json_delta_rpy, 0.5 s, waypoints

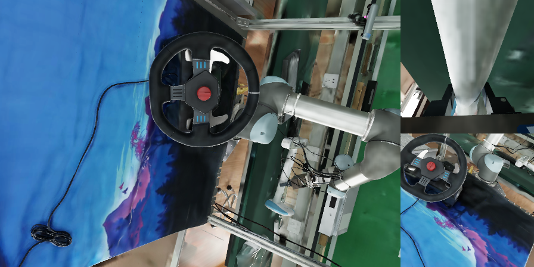R 506 -299 91, -14 -45 -88, 99 -1 -15, 37. Camera -989 47 577, 81 -10 -58, 59 17 79

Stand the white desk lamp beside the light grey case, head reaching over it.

{"arm": {"position": {"x": 9.1, "y": 75.1, "z": 54.0}, "rotation": {"roll": 27.4, "pitch": -16.3, "yaw": -20.3}, "grip": 0.00}}
